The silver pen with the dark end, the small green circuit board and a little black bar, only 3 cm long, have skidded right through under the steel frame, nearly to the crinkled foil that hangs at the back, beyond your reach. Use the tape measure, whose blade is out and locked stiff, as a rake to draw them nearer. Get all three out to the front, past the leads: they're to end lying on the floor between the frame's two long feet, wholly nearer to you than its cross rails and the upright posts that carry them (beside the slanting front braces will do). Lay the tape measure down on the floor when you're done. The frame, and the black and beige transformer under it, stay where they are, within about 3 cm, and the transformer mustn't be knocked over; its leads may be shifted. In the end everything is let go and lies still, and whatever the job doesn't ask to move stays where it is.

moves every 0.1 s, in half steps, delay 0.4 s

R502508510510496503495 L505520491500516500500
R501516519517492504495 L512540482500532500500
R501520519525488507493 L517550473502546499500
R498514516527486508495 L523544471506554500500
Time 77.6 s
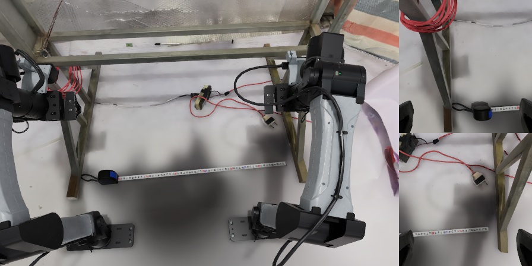C561 R558635347499589545600499504098 L409634339497589546600500507098

R495510515530484509493 L525540472509558501495
R492510516530482509495 L529542475509562501495
R490512517530482509493 L527544476509562501495
R490512517530480509495 L528544478511562500500
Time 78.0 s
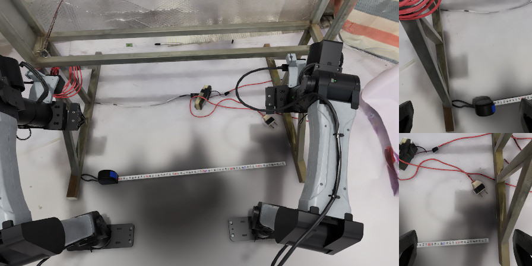C561 R559639351497585552600500506090 L410642336504590543600499494098

R490510517530480509494 L528544478511562500500
R490510517527480508500 L528542478513562499500
R488510518530480509493 L525542477513562499500
R488510518530482509495 L523542478513562499500
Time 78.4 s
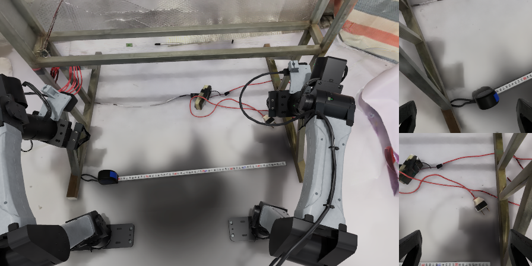C561 R560644356491576565599502511082 L413652330516591539595497468092

R489510515530482509493 L524544479514562498495
R489510515530480509495 L526546479513562499495
R489510515530480509493 L524548479512560497500
R487510516528480510495 L522550480512560497500
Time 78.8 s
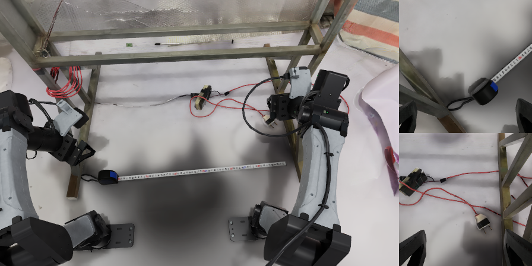C561 R561648360484565575598503518073 L416661326527591532582495443091

R487510516528480510493 L520554479510558498500
R490516517526482511495 L520554479509558496500
R490516508513486510500 L514534488509542496500
R490518506509488511495 L513532488509538496494
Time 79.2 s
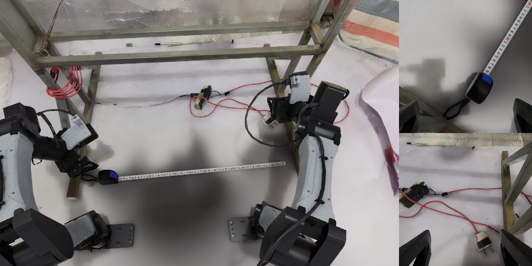C561 R561652365477551583597503525065 L419670321536590524562495422087

R493508509515488509495 L513530490509536496494
R497512510515490511500 L514534488507536495500
R497514503506492510500 L512522493507526497500
R496512502505492511495 L510518494507524497500
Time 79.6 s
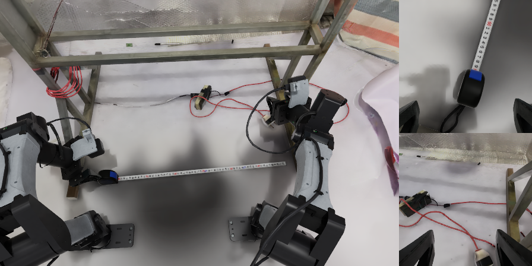C561 R561654369470538588594500533057 L421678317542590514539496408084

R497504503507492508495 L508516494506520498500
R497506503507494508500 L508518493504520498500
R496508502505494507500 L508520493504520498500
R499508503505494507500 L510520492504520498500
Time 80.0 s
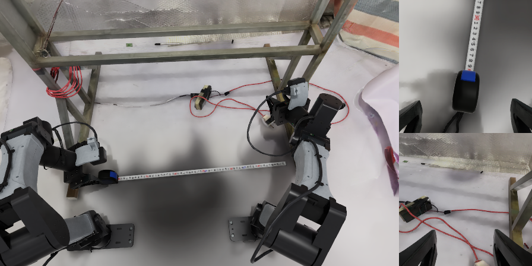C561 R561656371466530589593500536052 L422683315544589509527497404082

R499508503505494507500 L510520492504518498500
R499508503505494507500 L508518493502518499500
R500506500501496508500 L507512495502514499500
R499502498500498506500 L506508498502510499500
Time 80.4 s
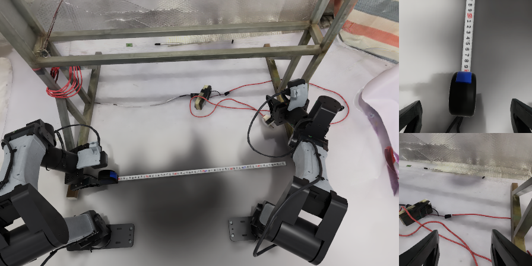C561 R561657372464526589593499538050 L423685314545589507520497402082

L504504498502506499500
L504504498
L504504500
L504504500
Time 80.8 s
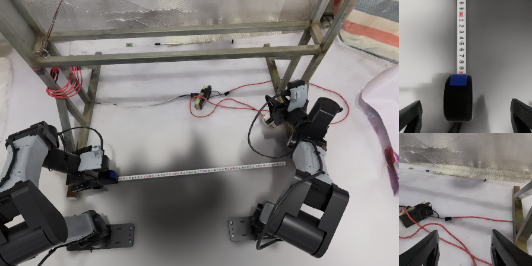C561 R560658373462523589592500539050 L424687313546589504513498401082

L503502501
L502502499
hold
hold
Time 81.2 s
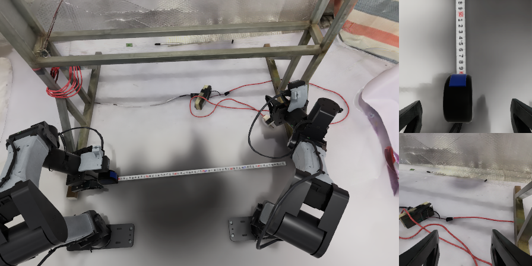C561 R560658372461523589592501540050 L424687313546589504512498401082

hold
hold
L500522506
L500544511
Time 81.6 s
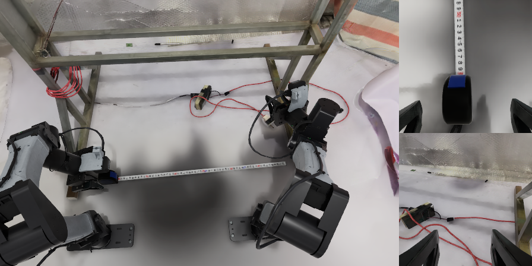C561 R560658372461522589592502540050 L424687313546589503511498401082

L504558509497498497494
L505560507497498497494
L505550502497496497489
L506540498497496497492
L506528498497496497490
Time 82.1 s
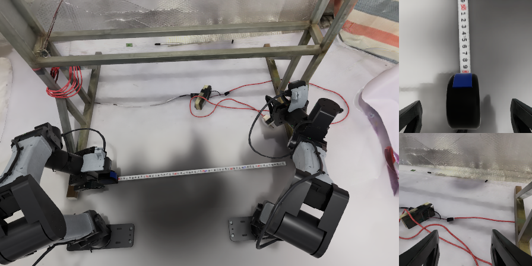C561 R560658372461522589592502540050 L423693315545589505510500401080

L506522500497496497493
L504512500497496497460
L504504498497496497460
L503498501497496497480
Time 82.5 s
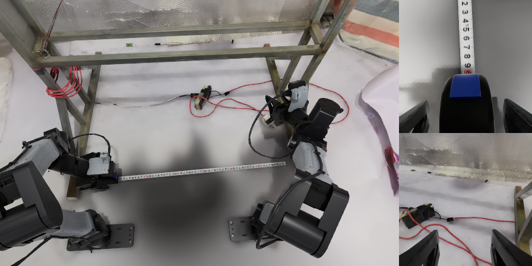C561 R560658372461522589592502540050 L423702315545589504510500400065

L501498502499496498489
L502498504499494498489
L502498504499496498489
L503476503
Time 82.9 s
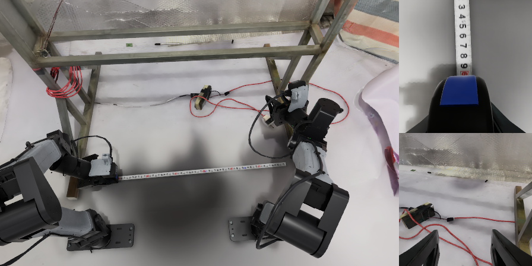C561 R560658372461522589592502540050 L424704315546589503509499400033

L506454504
L506430508501496497490
L499412524511496500490
L494430528515496500490
L497456525513498501490
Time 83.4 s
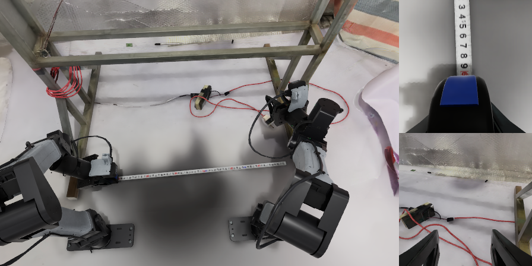C561 R560658372461522589592502540050 L425703313547588500510494401033

L499474518510498498490
L501476517510498498490
L501476517510498498490
L501476517510498498490
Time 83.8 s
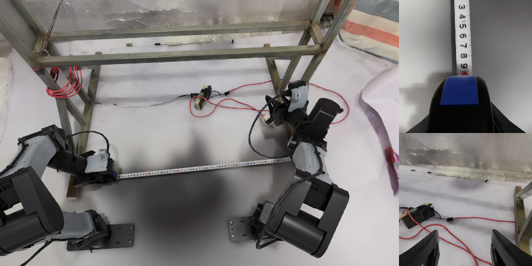C561 R560658372461522589592502540050 L425695313547588500511495401033

L500480515508498499490
L500486511506498500490
L500494506
hold
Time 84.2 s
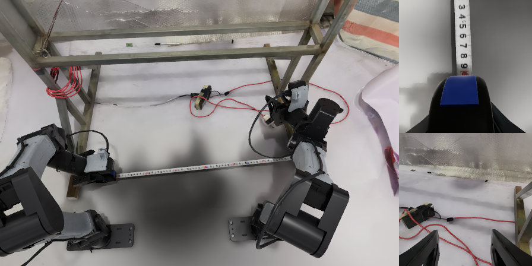C561 R560658372461522589592502540050 L425694314547588501511496401033

hold
hold
hold
L499496503499488498490
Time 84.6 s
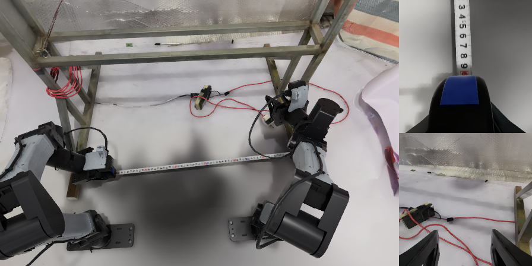C561 R560658372461522589592502540050 L425692316547588504511499401033

L499492507499476498490
L506488510499464498490
L512486513497454497490
L528488510494448496490
L545494503491444493490
L562496498488442492490
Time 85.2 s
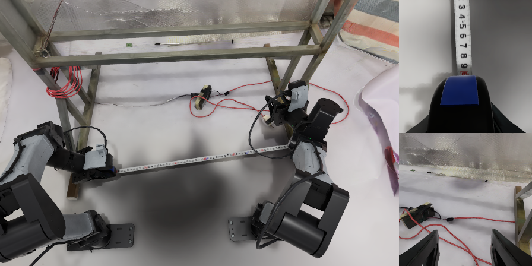C561 R560658372461522589592502540050 L425690316547588508517499401033

L568496498488440492490
L574498500486436493490
L572502501483432496490
L545512499480442498490
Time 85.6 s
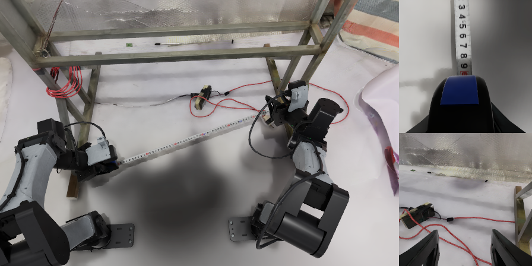C561 R560658372461522589592502540050 L429686320543588522539504408033

L538516502481442501490
L542514509485444506490
L545510510490448506490
L542504517492444507490
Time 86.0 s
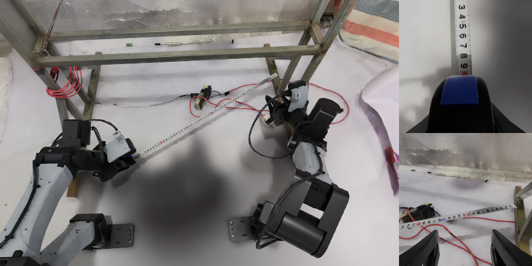C561 R560658372461522589592502540050 L444681321541586531557503418033

L545498531497442510490
L553490539500442511490
L557482544504444509490
L558478547506448510490
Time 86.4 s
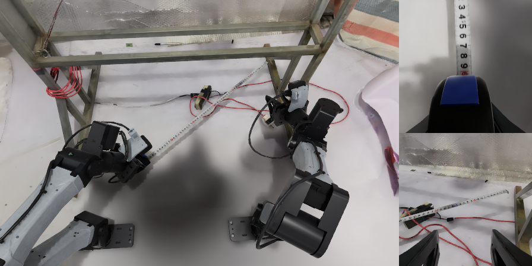C561 R560658372461522589592502540050 L456681320537588531570496429033

L559478549508452510490
L561478548508456510490
L560480547509458511490
L563482548509462511490
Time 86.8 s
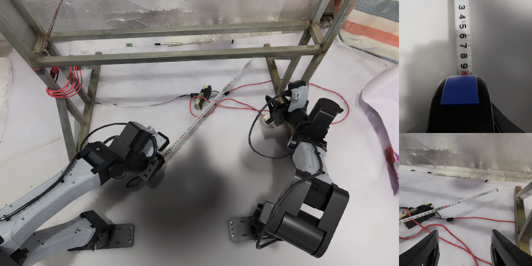C561 R560658372461522589592502540050 L468680321529591531582494443033

L562480552509464511490
L562478557509468511490
L566478560510470509490
L539486549512476508490
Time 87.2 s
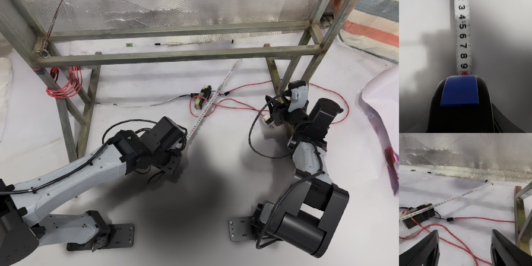C561 R560658372461522589592502540050 L482677324522592531589494456033

L538486551509478511490
L537484554504478516490
L552484563506480515490
L530494548509486511490
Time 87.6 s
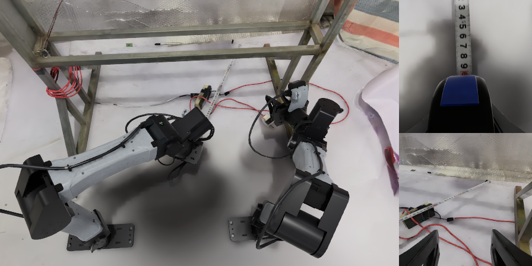C561 R560658372461522589592502540050 L495674329516594530594495467033

L520494548512490508490
L511492547512492508490
L513492553514494507490
L509500548512496508490
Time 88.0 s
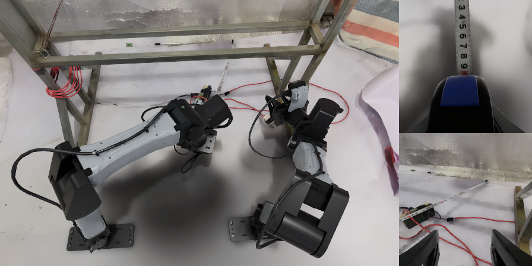C561 R560658372461522589592502540050 L503671334510596526597497474033

L503504544511496511490
L500504543511496511490
L499504544510494509490
L497504545510496509490
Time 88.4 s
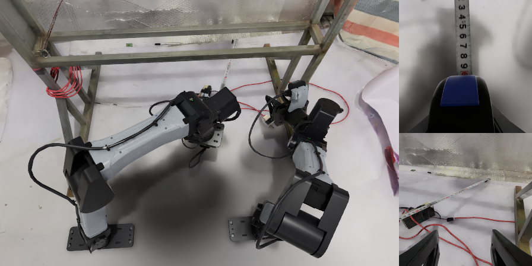C561 R560658372461522589592502540050 L507668337511596527597495476033

L496506543510496509490
L494508539508496510490
L492510533509498511490
L491512532509498511490
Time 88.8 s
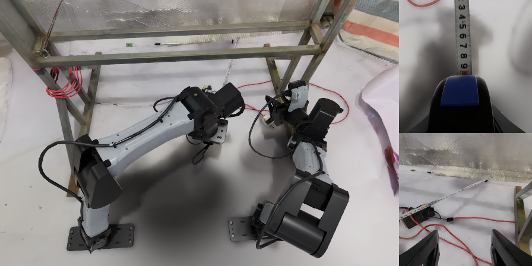C561 R560658372461522589592502540050 L509667339511596527597495476033

L489512531511498511490
L488512529511498511490
L488512529511498511490
L488512529511498511490
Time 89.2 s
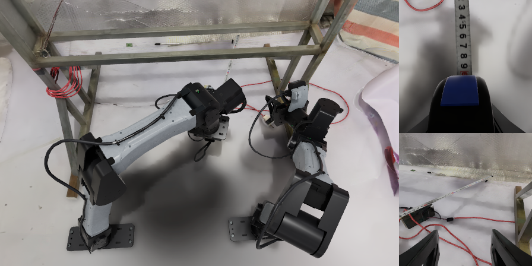C561 R560658372461522589592502540050 L510666341512596527597495477033

L488512529510498509490
L490508523510498509490
L491502515507498506490
L494500507504498505490
hold
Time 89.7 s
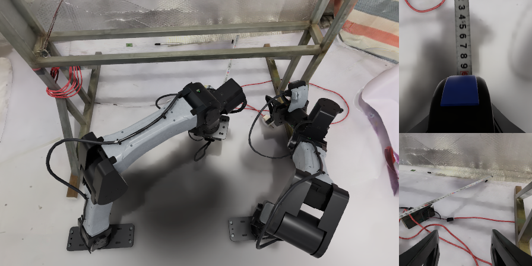C561 R560658372461522589592502540050 L510667342510596528597496477033

hold
hold
hold
hold
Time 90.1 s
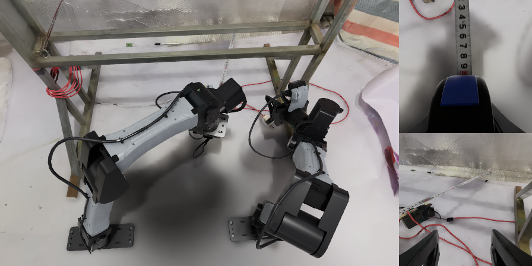C561 R560658372461522589592502540050 L509667345507595531598500478033

hold
L502500499496500500490
L502502499494500500490
L503508503493500499490
L504512505495500498490
L503510503495500498490
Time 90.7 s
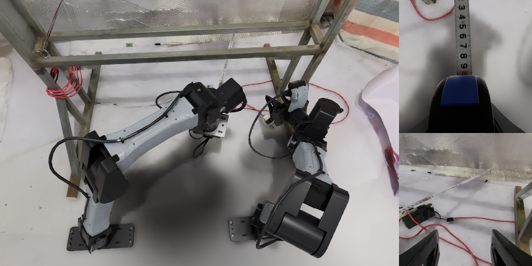C561 R560658372461522589592502540050 L509667345507595531598501478033

L504512498
L503514497
L503516497
L499516492
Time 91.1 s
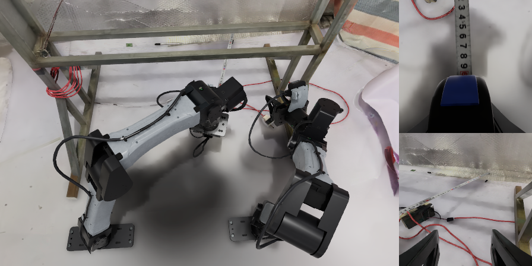C561 R560658372461522589592502540050 L509669346505595530598502479033

L494516490494502500490
L494514492494502500490
L496514491494502500490
L496512491494502500490
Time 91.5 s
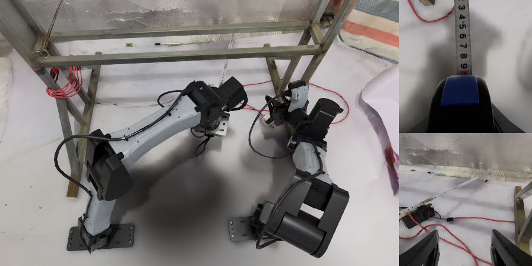C561 R560658372461522589592502540050 L510669347506595531598500479033

L497510493
L498504494
hold
hold
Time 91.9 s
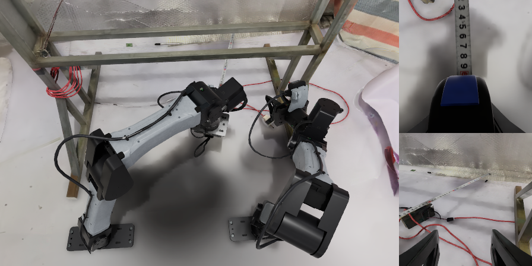C561 R560658372461522589592502540050 L510670346506595530598500479033

hold
hold
L498496501
hold
